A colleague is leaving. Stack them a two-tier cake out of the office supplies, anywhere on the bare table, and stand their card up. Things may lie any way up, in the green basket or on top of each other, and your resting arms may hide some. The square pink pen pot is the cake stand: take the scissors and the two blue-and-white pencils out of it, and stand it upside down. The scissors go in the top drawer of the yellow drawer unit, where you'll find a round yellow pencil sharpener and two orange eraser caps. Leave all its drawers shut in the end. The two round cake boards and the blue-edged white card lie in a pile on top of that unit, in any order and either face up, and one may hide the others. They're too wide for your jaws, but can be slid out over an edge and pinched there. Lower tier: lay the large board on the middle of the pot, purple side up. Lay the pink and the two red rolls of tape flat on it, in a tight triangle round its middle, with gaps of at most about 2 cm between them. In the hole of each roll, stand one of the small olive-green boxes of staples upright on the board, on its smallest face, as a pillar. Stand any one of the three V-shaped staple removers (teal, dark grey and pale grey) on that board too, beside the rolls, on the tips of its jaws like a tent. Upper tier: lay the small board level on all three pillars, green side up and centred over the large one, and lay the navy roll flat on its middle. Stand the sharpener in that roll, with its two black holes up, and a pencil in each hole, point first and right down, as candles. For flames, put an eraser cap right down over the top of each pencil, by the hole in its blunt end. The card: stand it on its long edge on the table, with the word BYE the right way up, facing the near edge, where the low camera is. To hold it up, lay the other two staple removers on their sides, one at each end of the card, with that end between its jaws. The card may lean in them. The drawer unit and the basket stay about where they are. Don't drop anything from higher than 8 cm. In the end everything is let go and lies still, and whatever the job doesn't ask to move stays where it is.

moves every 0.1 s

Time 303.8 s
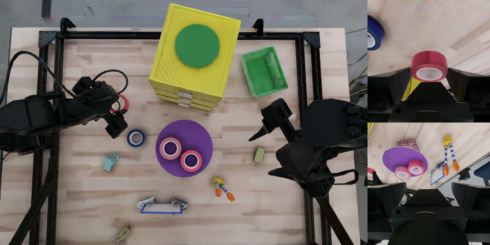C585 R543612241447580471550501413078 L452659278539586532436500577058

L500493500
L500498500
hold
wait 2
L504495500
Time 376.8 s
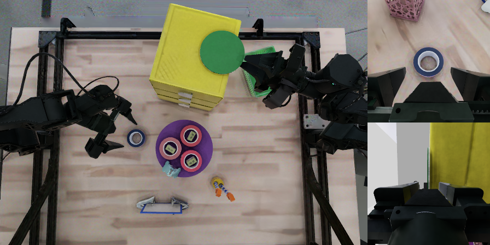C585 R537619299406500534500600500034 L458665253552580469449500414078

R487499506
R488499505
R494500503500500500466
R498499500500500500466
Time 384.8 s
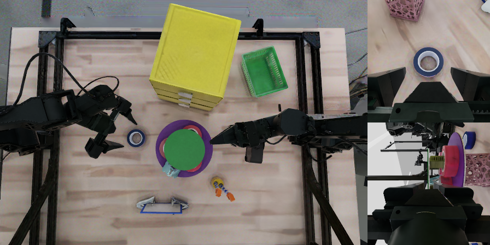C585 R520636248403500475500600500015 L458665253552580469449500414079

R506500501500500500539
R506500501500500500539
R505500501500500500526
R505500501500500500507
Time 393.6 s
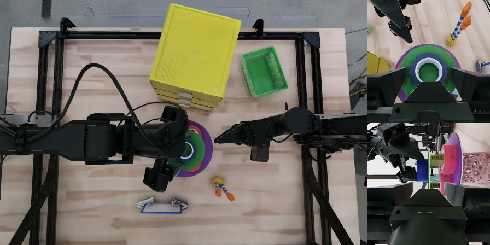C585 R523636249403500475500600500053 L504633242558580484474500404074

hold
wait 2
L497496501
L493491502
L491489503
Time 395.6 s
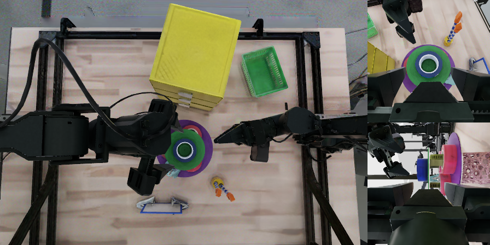C585 R523636249403500475500600500053 L498620244558580484474500404078

L477487503
L456475506
L437469507
L425471506
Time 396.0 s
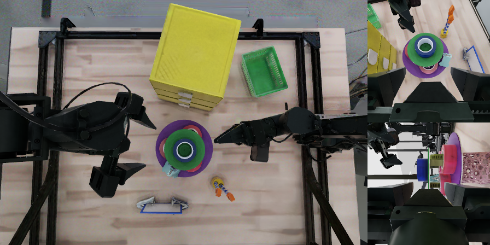C585 R523636249403500475500600500053 L479610246558580484474500404078

L422476504
L427484503500499501500
L441491501
L463496500
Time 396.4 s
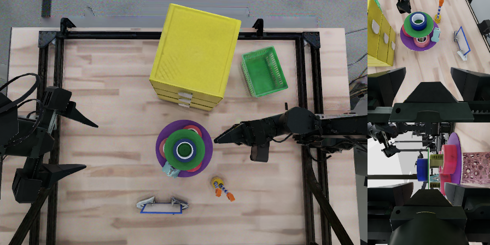C585 R523636249403500475500600500053 L453603246558580484474500403078

L485499500
L497500500
hold
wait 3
R500499494496500498500
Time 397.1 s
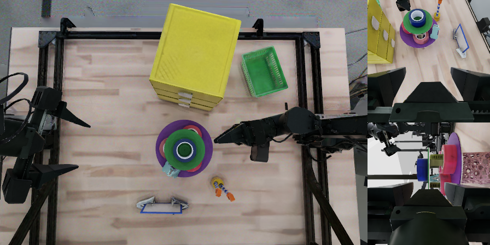C585 R523636249403500475500600499053 L451603246558580484474500403078

R499498488492499496500
R501497481486500494500
R502496476483500493500
R505496474482500492500
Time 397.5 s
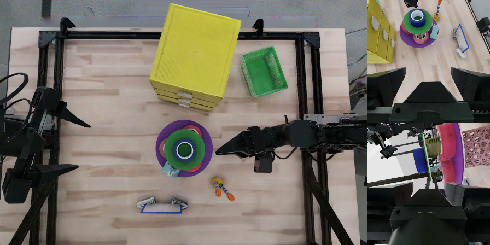C585 R524635241403504474509598481053 L451603246558580484474500403078

R507497474482500491500
R509497474481501491500
R511498475481502491500
R515498477482502491500
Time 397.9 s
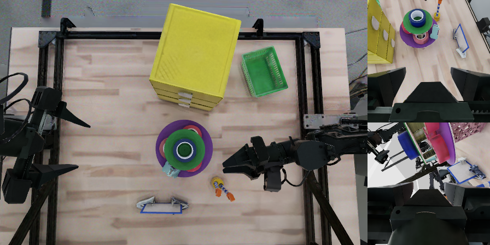C585 R528633230404510474520588457053 L451603246558580484474500403078

R518498477482502491500
R521500479482502491500
R523500480482503491500
R524502483482504491500
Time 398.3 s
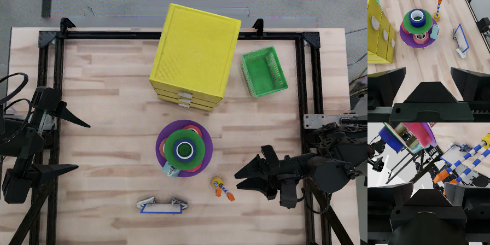C585 R537633222405516475529572437053 L451603246558580484474500403078

R524502485482504491500
R519505489482505492500
R514509490482505492500
R505514491482506492500
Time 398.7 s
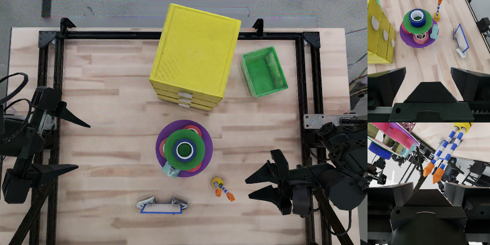C585 R544636217405521478530552420053 L451603246558580484474500403078

R500518491483506492500
R493525491483507493500
R488530492484508493500
R488534494483509493500
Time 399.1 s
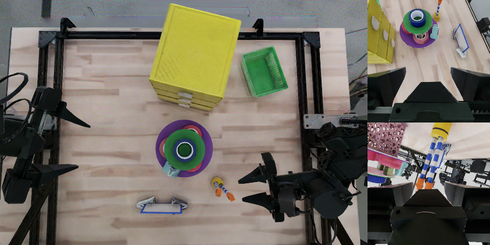C585 R541646214405527483525529408053 L451603246558580484474500403078

R490533496485508493500
R494522498490505496500
R497519500492505497500
R498518501493505497500
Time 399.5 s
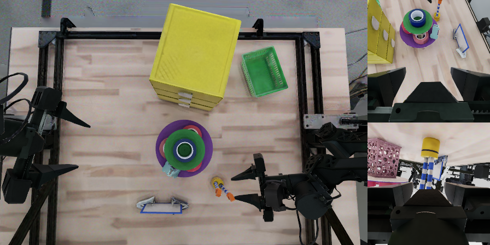C585 R539655214406531487518514403053 L451603246558580484474500403078

R498518501493504497500
R498515501494503498500
R499512500495503498500
R500510501496503498500
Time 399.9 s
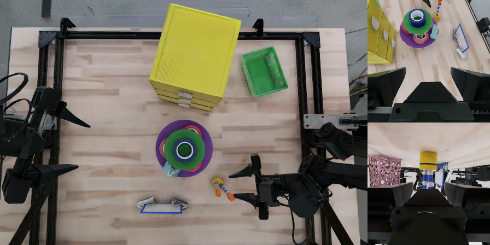C585 R538661214406533489513506401053 L451603246558580484474500403078

R500507501497502499500
R500505501
R500505501498501500500
R500506501497502499500
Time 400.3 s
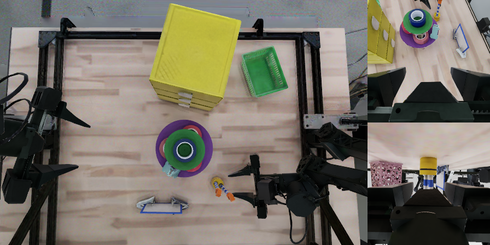C585 R538663214406533490512503401053 L451603246558580484474500403078

R500505500498501499500
R500505501498501499500
R500503501
hold
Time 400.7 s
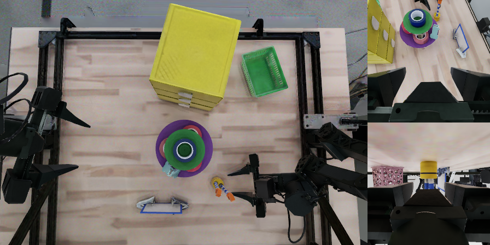C585 R538665214406534490510500401053 L451603246558580484474500403078

hold
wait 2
R494502499
R488503499
R485504499
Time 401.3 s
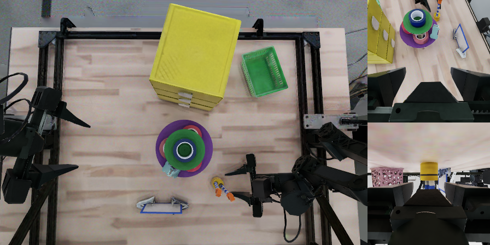C585 R535666214406534491510499400053 L451603246558580484474500403078

R485505499
R486504498
R487503498
R489503499
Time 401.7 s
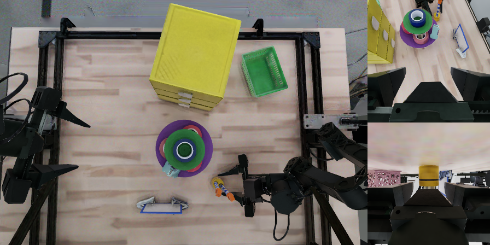C585 R530668214407534490510499400053 L451603246558580484474500403078

R491503499
R494502499
R498501500
R500500500501500501467
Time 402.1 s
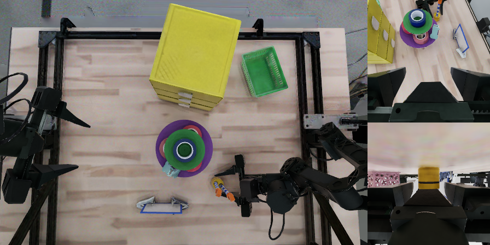C585 R528668214407534490510499401048 L451603246558580484474500403078

R500500500501500501467
R500500500500500500479
R500500500500500500487
R500500500500500500487
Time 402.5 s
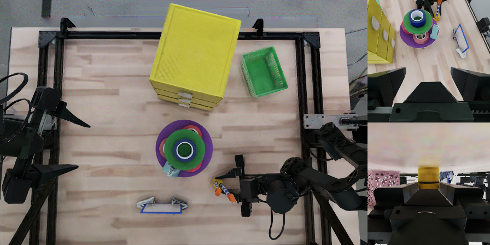C585 R528668214406534491510500400035 L451603246558580484474500403078

R500500499500500500487
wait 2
R500493500
R501485500
R500480501
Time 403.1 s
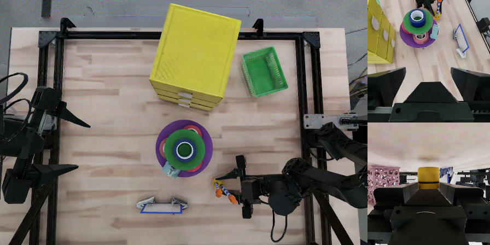C585 R528665213406533491510500400035 L451603246558580484474500403078

R501479501
R500480500
R500483499
R500490500
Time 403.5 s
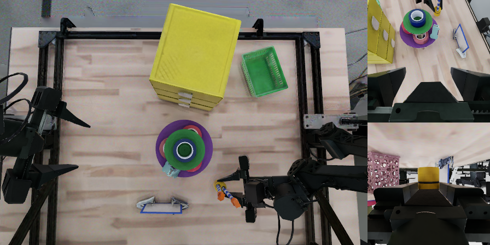C585 R528658214406534491510500400035 L451603246558580484474500403078

R500496500
hold
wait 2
R500488501
R500478502
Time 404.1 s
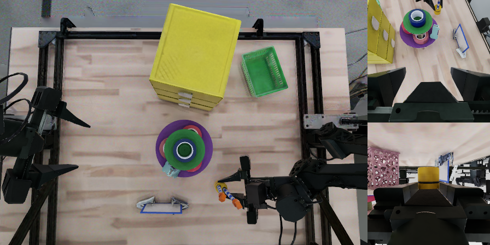C585 R528654214406533491510500400035 L451603246558580484474500403078

R500466502
R499458502
R499454502
R499454503
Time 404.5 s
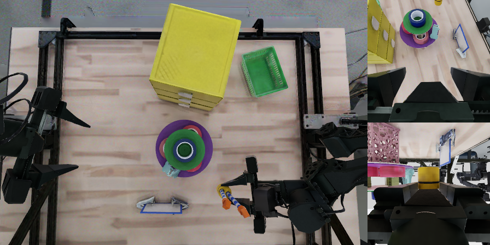C585 R528638214406533491510500400035 L451603246558580484474500403078

R497455504
R494455505
R487459512
R482463519501500500490
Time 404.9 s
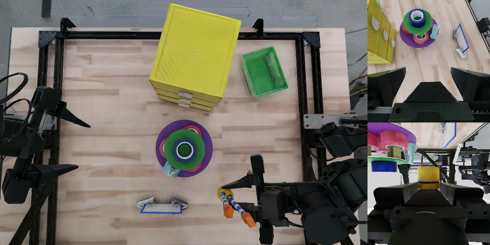C585 R524622218406534491509500400035 L451603246558580484474500403078

R479477525
R479488528
R483495522
R481497521
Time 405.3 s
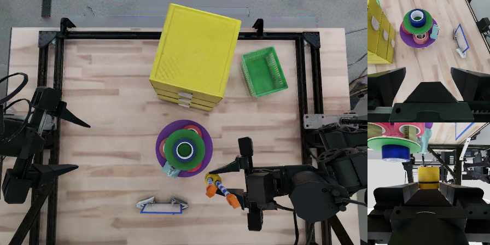C585 R516617228406534491509499400035 L451603246558580484474500403078

R478500523501499501490
R480501521
R482500518
R482500518
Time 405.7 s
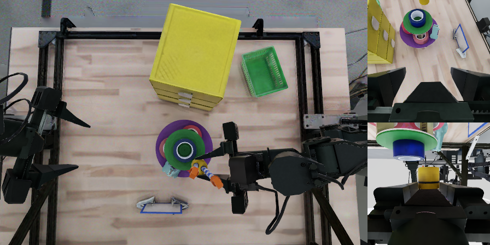C585 R508617236406534491510500400035 L451603246558580484474500403078

R483501518
R487500513
R490501511
R492502508
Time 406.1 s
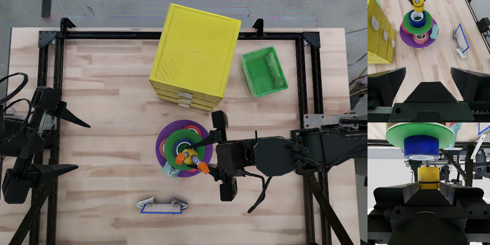C585 R503618241406534491510499400035 L451603246558580484474500403078

R493503506501500500490
R494502505
R496502504
R497502503
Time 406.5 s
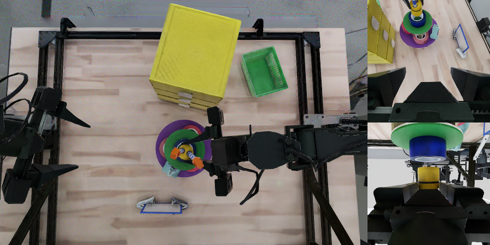C585 R501619243406534491509500400035 L451603246558580484474500403078

R499504501
R499506501
R499506500
R499503500
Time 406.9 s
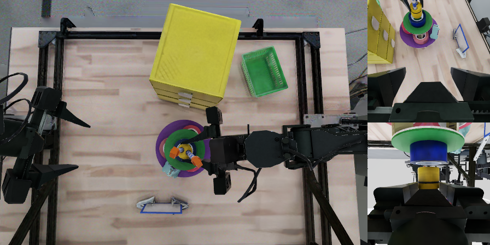C585 R500620243406534491510500400035 L451603246558580484474500403078

hold
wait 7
R500502501
R500504500
R500505500
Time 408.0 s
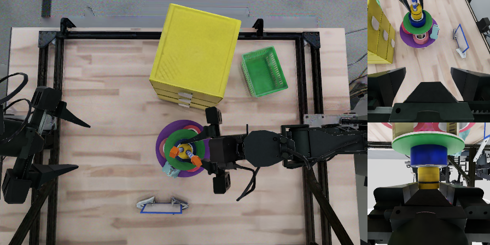C585 R500622243406534491510500400035 L451603246558580484474500403078

R500504500
R500504499
R500505500
R500503500
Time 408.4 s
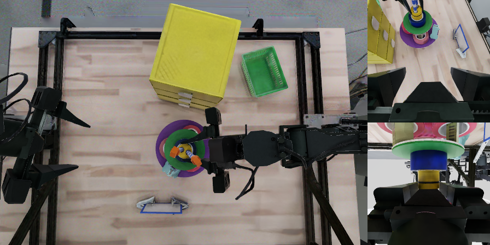C585 R500624243406534491510500400035 L451603246558580484474500403078

hold
hold
hold
R500502500
R500504501
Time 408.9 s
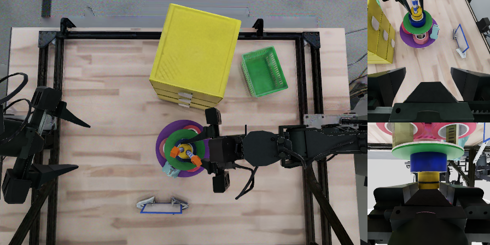C585 R500624243406534491510500400035 L451603246558580484474500403078

R500504500
R499504500
R499505500
R500505500
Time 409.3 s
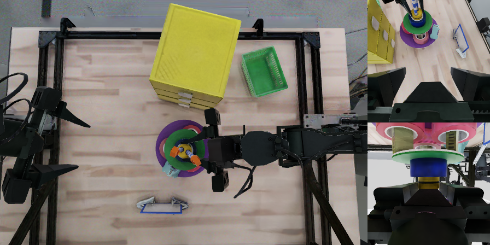C585 R500626243406534491510500400035 L451603246558580484474500403078

R500504501
R500504500
R500503500
hold
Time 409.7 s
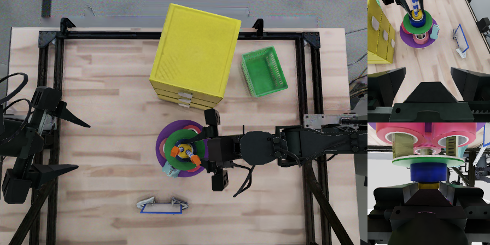C585 R500627243406534491510500400035 L451603246558580484474500403078

R499500500500500500516
R500499500500500500516
R500500500500500500513
hold
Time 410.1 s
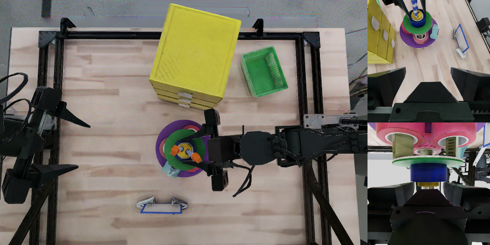C585 R500628243406534491510500400049 L451603246558580484474500403078

hold
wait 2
R505498501
R511496501
R515495501
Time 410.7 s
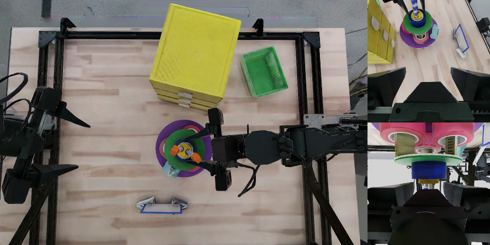C585 R503626244406534491510500400049 L451603246558580484474500403078

R515495501
R516495501
R516495500
R520493499500500500529
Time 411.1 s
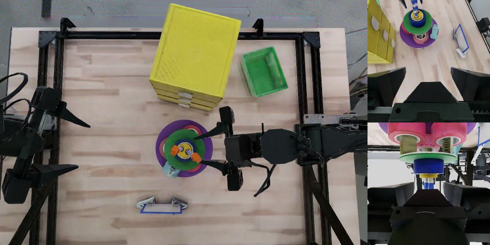C585 R509624244406534491510500400055 L451603246558580484474500403078

R524492498500500500529
R529490496500500500519
R533489494
R524492496
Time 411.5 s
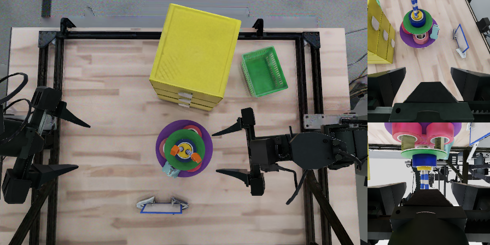C585 R521620242406534490510500401078 L451603246558580484474500403078

R524492496
R529490496
R524492496
R521494497
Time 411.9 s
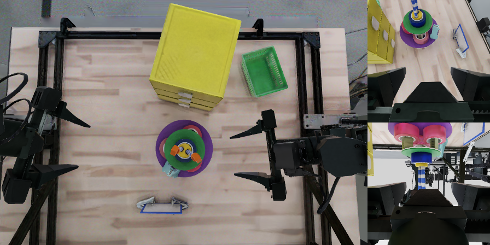C585 R530616241406533490510501401078 L451603246558580484474500403078

R520494497
R519494497500500499500
R515496498
R510496499
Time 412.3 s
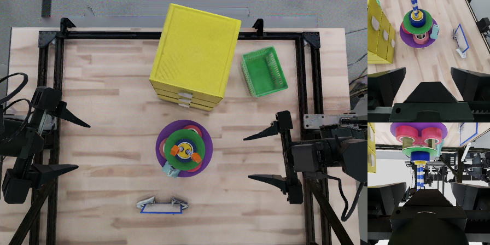C585 R537614240407534490510501401078 L451603246558580484474500403078

R508496499
R508496499
R507496499
R506497499
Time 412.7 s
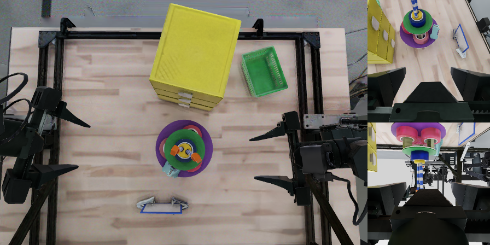C585 R540613240407534491510501401078 L451603246558580484474500403078

R505497499
R505498499
R505498500
R505498500
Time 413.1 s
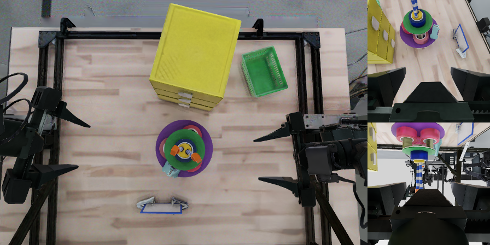C585 R542613239406534491510501401078 L451603246558580484474500403078

R503499499
hold
hold
hold
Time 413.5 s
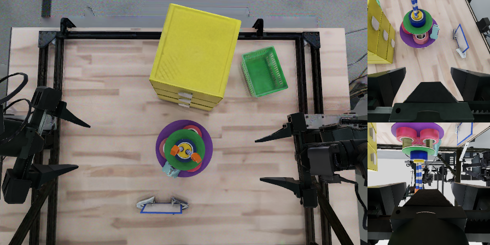C585 R542612239406534490511501401078 L451603246558580484474500403078

hold
hold
hold
hold
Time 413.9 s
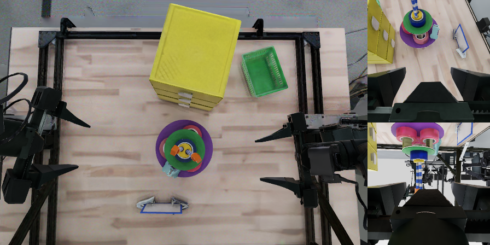C585 R542612239406534491510501401078 L451603246558580484474500403078

hold
hold
hold
hold
